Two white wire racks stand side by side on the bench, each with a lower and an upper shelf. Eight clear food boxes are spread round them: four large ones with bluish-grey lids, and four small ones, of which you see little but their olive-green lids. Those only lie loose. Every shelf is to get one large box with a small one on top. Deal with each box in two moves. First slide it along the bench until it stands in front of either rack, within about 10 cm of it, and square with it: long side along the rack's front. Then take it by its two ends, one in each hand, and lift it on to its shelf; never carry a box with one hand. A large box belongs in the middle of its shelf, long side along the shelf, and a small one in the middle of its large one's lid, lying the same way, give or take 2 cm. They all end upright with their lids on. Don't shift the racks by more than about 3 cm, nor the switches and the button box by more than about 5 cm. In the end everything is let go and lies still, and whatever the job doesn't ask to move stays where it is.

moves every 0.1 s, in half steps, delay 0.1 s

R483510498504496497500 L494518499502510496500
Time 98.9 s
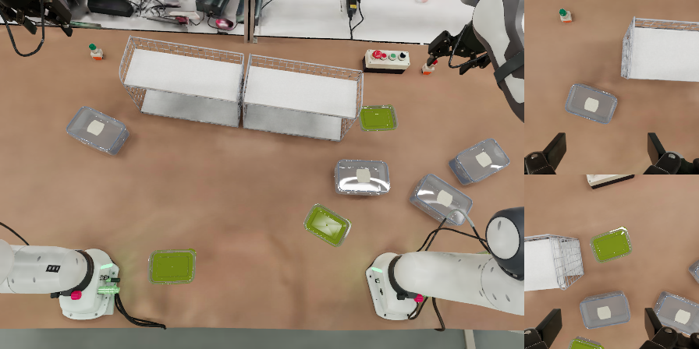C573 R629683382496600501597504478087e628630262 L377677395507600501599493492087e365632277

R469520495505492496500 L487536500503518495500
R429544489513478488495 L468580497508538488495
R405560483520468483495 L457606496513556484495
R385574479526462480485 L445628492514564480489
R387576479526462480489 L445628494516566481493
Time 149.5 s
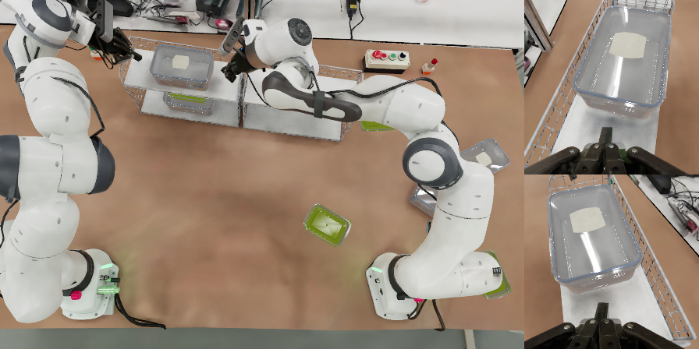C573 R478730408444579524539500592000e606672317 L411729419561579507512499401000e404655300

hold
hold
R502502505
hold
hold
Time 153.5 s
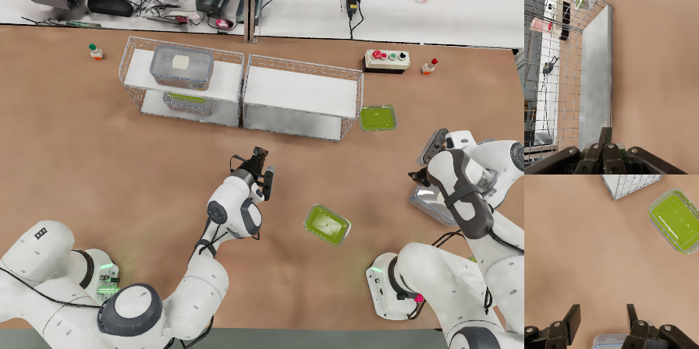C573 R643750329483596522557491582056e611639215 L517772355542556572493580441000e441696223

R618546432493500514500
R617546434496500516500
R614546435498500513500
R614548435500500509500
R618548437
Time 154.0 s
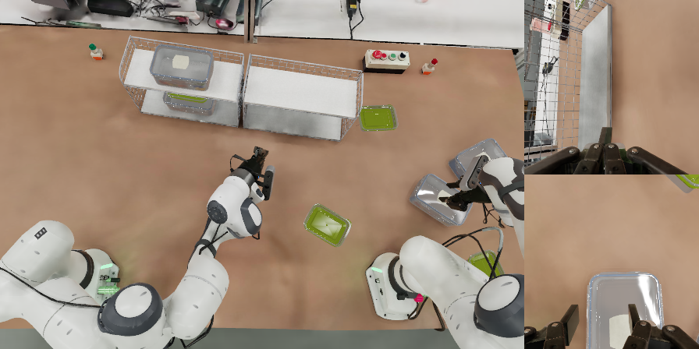C573 R673761312473594519558500582057e620632230 L517772355542556571494580441000e441696223

R618548437
R616546440
R607542445
R599538452
R561524473
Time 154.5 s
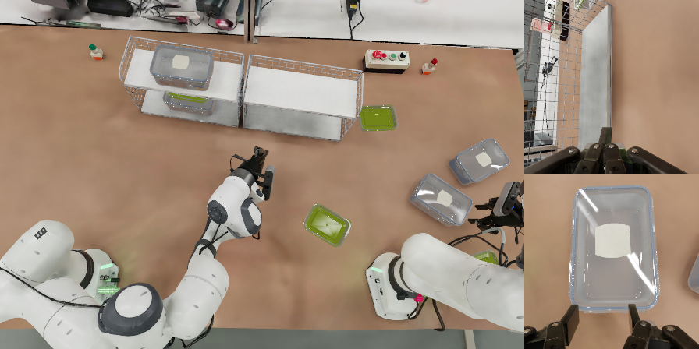C573 R701772297473594519558500582057e637629245 L517772355542556571494580441000e441696223

R531514487
R503504499
hold
hold
hold
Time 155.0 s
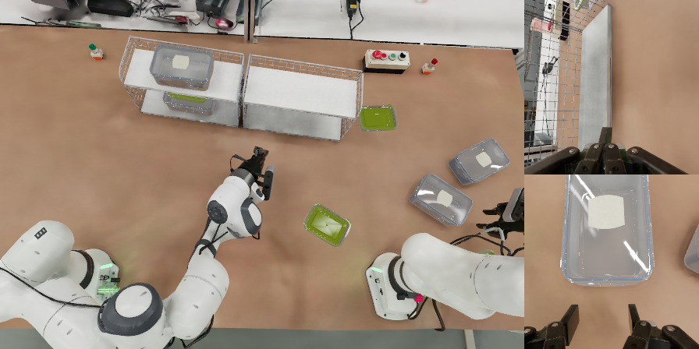C573 R706774295473594519558500582057e642630250 L517772355542556571494580441000e441696223

hold
hold
hold
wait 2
R500510500
R499520502
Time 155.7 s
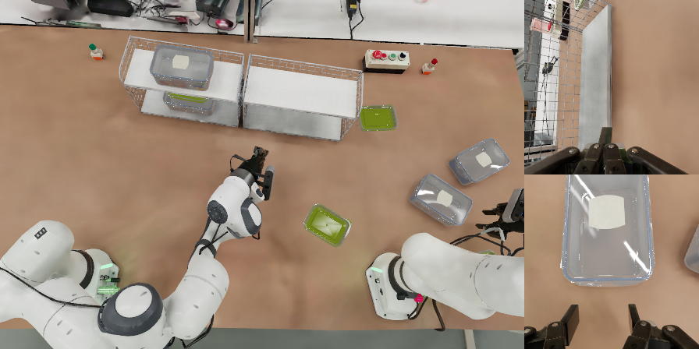C573 R705775295472594519558500582056e643630252 L517772355542556571494580441000e441696223

R497540505
R495552509
R484540519
R474522525
R459502537501496498500
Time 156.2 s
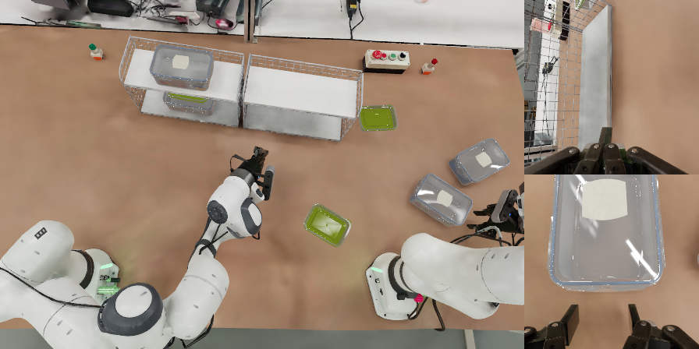C573 R702784298472594519557500582057e647632258 L517772355542556571494580441000e441696223

R452500541500494500500
R441500551500490500500
R436498559500488500500
R425498563500488500500
R421498563500488500500
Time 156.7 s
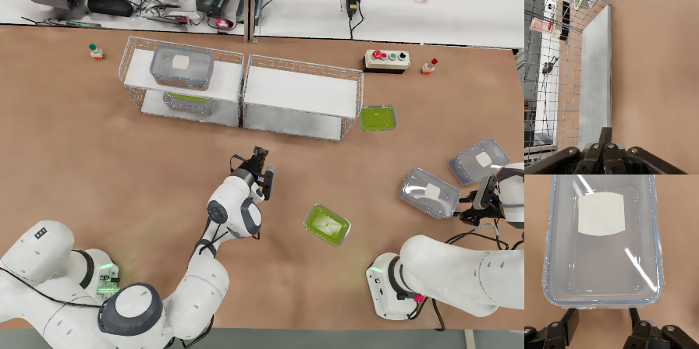C573 R687784311470594516549500587056e643631259 L517772355542556572494580441000e441696223

R419498562500488500500
R418498559501486498500
R415498557500486500500
R414498555500488500500
R412498554500488500500
